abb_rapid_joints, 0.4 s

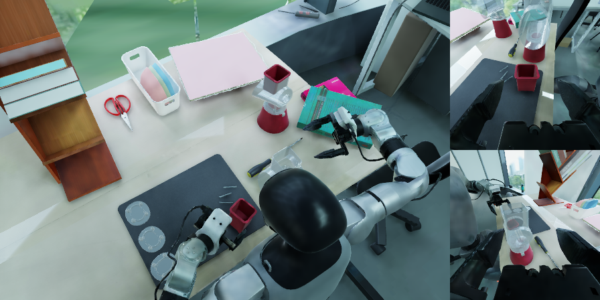R joints 13 -92 -2 17 87 -17 89, 222 -241 222, 32 93 -21, 95 -32 -1, 84. L joints -1 69 -7 -53 -50 33 -25, 180 38 126, 28 -84 -47, -95 -30 -4, 84. Camera -103 229 1017, 45 -28 -85, -52 -85 0
T_ROB_R: MoveAbsJ [12.7,-92.1,-2.0,17.2,87.1,-16.9,89.4], vmax, fine, tool0;
T_ROB_R: g_MoveTo 83.8;
T_ROB_L: MoveAbsJ [-0.6,68.6,-6.8,-53.2,-50.1,33.4,-25.2], vmax, fine, tool0;
T_ROB_L: g_MoveTo 83.8;

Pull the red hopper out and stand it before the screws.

T_ROB_R: MoveAbsJ [14.2,-92.4,-2.8,17.5,87.7,-16.7,89.1], vmax, fine, tool0;
T_ROB_L: MoveAbsJ [-0.3,68.8,-6.4,-53.0,-50.2,33.2,-25.2], vmax, fine, tool0;
T_ROB_L: g_MoveTo 83.7;
